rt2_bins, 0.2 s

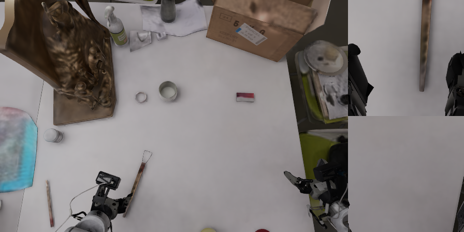R 459 -341 195, 79 23 -57, 27 -96 -1, 120. L 390 303 137, 46 -14 -88, -32 -95 -1, 86. Camera 461 99 940, 25 -1 -97, -3 -100 0

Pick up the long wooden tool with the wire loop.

0 128 128 128 128 128 128 0 138 116 113 136 153 127 110
